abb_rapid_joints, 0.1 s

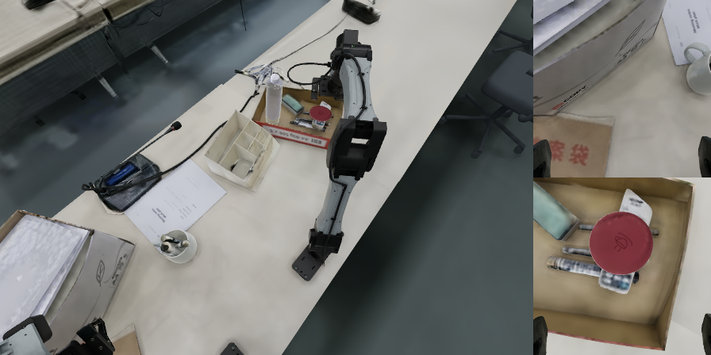R joints -54 119 120 -71 0 0, 280 -616 194, 21 -28 -94, -81 -59 -1, 97. L joints 23 65 83 -76 18 27, 246 275 294, 57 -10 -81, -17 -98 0, 92. Camera 40 -7 830, 28 -34 -90, -75 -66 1
T_ROB_R: MoveAbsJ [-54.0,118.6,120.4,-70.9,-0.4,-0.1], vmax, fine, tool0;
T_ROB_R: g_MoveTo 97.2;
T_ROB_L: MoveAbsJ [22.7,65.2,82.6,-76.4,18.5,27.5], vmax, fine, tool0;
T_ROB_L: g_MoveTo 91.7;

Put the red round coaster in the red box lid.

Stop;
